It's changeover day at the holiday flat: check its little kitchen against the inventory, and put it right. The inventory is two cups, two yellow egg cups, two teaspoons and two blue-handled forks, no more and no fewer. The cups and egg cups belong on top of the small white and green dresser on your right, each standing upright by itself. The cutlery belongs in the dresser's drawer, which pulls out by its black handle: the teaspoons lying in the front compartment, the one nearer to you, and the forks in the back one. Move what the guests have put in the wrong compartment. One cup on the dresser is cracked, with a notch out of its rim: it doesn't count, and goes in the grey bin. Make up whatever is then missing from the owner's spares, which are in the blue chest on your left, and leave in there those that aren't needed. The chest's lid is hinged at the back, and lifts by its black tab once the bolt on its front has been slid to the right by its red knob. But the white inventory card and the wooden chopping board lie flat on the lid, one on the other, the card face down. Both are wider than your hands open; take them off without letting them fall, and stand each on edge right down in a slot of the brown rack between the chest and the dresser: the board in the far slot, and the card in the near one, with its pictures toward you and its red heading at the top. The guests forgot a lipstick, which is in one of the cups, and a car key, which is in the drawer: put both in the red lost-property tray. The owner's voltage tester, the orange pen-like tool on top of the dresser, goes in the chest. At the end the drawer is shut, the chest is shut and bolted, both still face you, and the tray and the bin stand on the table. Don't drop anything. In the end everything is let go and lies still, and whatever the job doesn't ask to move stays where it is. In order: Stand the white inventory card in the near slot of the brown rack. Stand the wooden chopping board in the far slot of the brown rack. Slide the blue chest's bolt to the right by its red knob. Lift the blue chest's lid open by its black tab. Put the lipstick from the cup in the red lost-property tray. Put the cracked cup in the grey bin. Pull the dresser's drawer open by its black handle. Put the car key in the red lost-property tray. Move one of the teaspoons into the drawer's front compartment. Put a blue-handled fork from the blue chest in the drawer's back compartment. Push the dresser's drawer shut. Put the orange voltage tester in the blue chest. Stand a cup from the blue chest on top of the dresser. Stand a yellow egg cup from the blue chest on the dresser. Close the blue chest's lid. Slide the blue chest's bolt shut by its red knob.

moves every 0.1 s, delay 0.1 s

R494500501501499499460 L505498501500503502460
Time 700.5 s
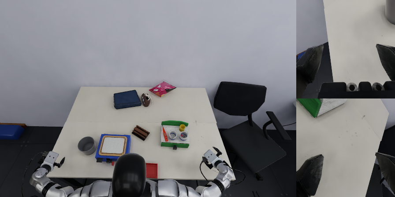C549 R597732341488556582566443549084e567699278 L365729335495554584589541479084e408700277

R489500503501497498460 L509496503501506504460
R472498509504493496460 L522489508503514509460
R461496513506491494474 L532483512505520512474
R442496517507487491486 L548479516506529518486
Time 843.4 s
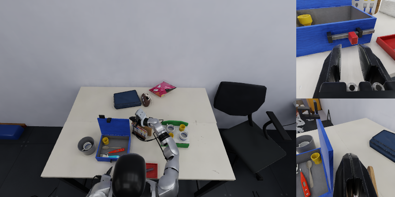C549 R471703385412525540541502591000e533693326 L451741319527513595596502472025e423706248

R489498488 L507499495
R492493468 L506499495
R493491455 L506499495
R490493439500496500500 L506498496
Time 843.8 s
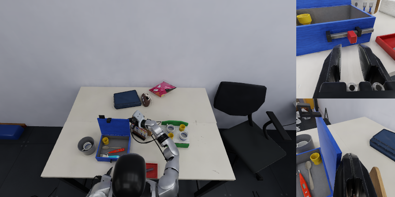C549 R470704381414527543545500589000e535695325 L452741319527514595596501472025e423706248

R487496431500495500500 L504499498
R487505429500495500500e513528480 L502499499
R488513430500495501500e509531477
R492523438501496501500
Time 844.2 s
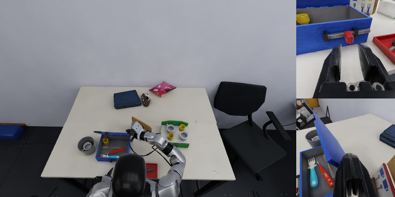C549 R469705363414528543545500589000e543702319 L453741318528513595596500472025e423706248

R494532445501497500500
R494541454501497499500
R494545461502497500500
R494542472502497500500
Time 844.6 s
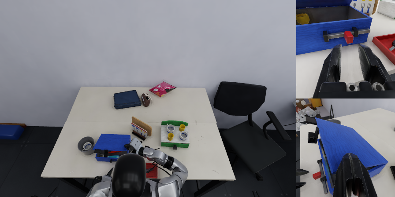C549 R467718343413528541543502590000e546714307 L453741318528513595596500472025e423706248

R495539478502497500500
R495530486
R495524488
R496515491
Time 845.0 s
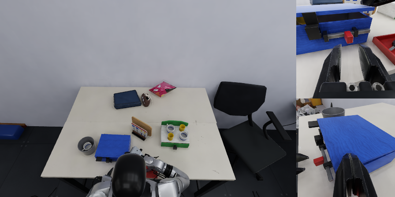C549 R467730338413527541543500590000e547718299 L453741318528513595596500472025e423706248

R496510491
R496506491
R496504492
R496504492
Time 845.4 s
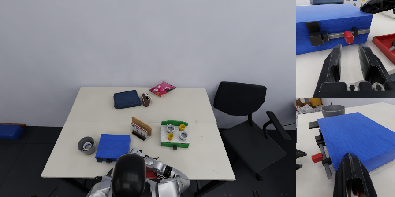C549 R467733338413526542543499590000e547719298 L453741318528513595596500472025e423706248

R496504491498498500500
R496504491
R497504493
R498504494
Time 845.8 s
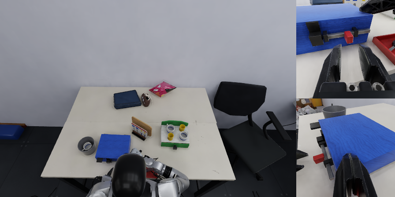C549 R466733337412526541542500591000e547719298 L453741318528513595596500472025e423706248

R499504496
R500504497
R500503497
R500503498
R500503499
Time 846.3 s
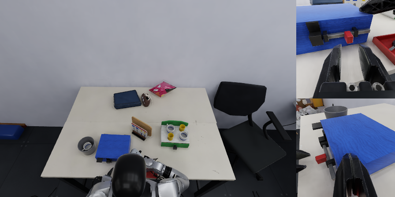C549 R466733336412525540542500591000e547719298 L453741318528513595596500472025e423706248

hold
R501502500
R501502500
hold
R502499499 L501500503
R504497499 L502501507
R509490500 L504502514
R514485504 L505503518
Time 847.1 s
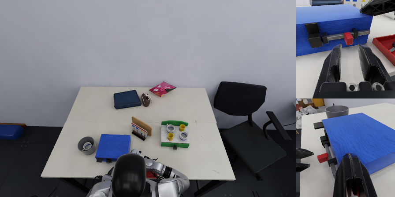C549 R466733335412527539541501591000e548718297 L454741320528513595596500472025e423707248

R525478508501501500540 L504503515
R532469511502501503540 L502503511
R540463511503501505540 L498502506
R545461511504501506529 L495501503
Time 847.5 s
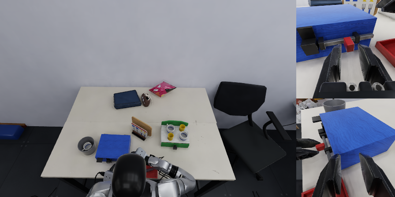C549 R477731336413533538540502591038e555713296 L455742324528513595596500472025e423710251

R543462508505501506516 L489500502
R537464506506500506506 L483500502
R525469505507500506500 L478500503
R516473507507500505500 L476500503
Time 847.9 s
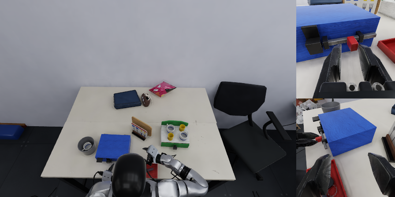C549 R491725336413533537541504591060e565703290 L453742324530514595595500470025e422709251

R507478508507501504500 L480500503
R503483508506501503500 L484500503
R501486507505501503500 L489500503
R501487507505501502500 L492500503
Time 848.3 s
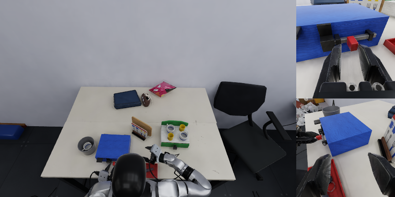C549 R495722336412531537540503592060e567699287 L448742324530513595595499470025e420708252

R501488507505502502500 L494500503
R501488507505502502500 L494500503
R500490505504501502500 L494500503
R499494503 L494500503
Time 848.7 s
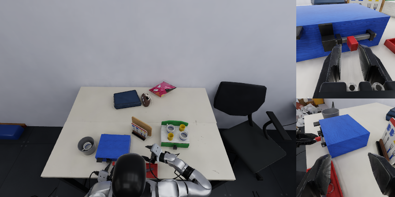C549 R495720337412529538541502591060e567699288 L448742324530513595595499470025e420707252

R499496502 L495500502
R500498501 L497500501
L498500501
L498500501
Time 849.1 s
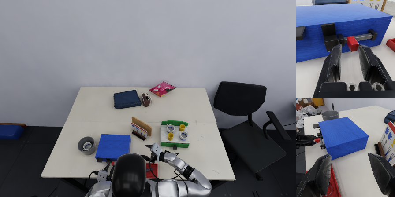C549 R495718338412527539541500591060e567699288 L447742325529513595596500471025e420707252

L498500501
L498500501
hold
hold
hold
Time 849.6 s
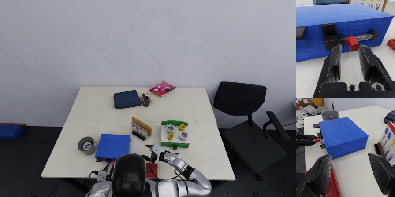C549 R495718338412527539541500591060e567699288 L446742325529513595596500471025e420707252

hold
L500500498
L501500496
L498497490499500499500
L497494484
L492482481
L489470482502502498500
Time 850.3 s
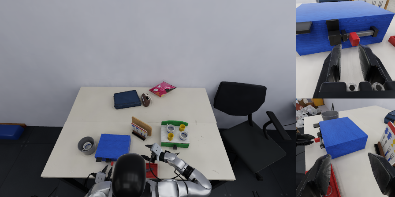C549 R495718338412527539541500591060e567699288 L444742322526516595596500474025e419705251

L486463488503503498535
L484461494503502498535
L488467498503502499521
L493474500503501498505
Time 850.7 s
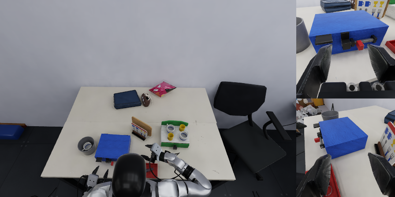C549 R495718338412527539541500591060e567698288 L436731317526516595596500473057e415692250

L498485501503501498500
L502493500
L504497499
L505499498
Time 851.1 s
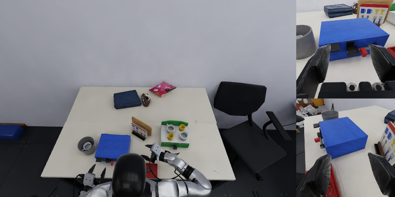C549 R495718338412527539541500591060e567699288 L434726317525514596597500475060e413687251

L505499498
L505499498
L504499498
L503500498
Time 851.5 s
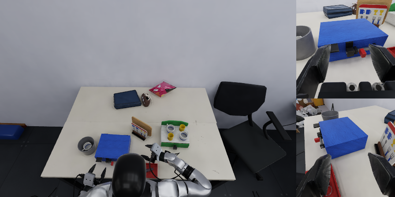C549 R495718338412527539541500591060e567699288 L435726317526513596596500473060e413687251

L502500499
hold
hold
hold
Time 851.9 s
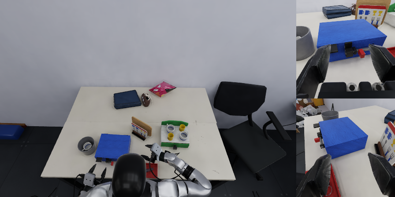C549 R495718338412527539541500591060e567699288 L435725317527513595596500473060e413687251

hold
hold
hold
hold
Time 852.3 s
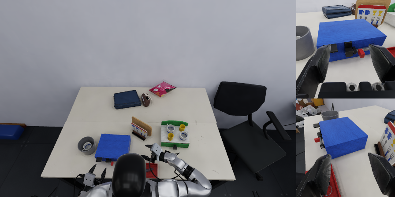C549 R495718338412527539541500591060e567699288 L435725317527513595596499473060e413687251

hold
hold
hold
hold
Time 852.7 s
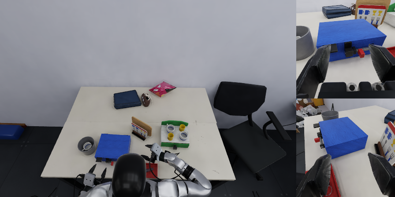C549 R495718338412527539541500591060e567699288 L435726317527513595596499473060e413687251

hold
hold
hold
hold
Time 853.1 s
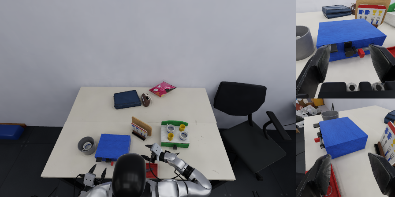C549 R495718338412527539541500591060e567699288 L435726317527513595596499473060e413687251

done
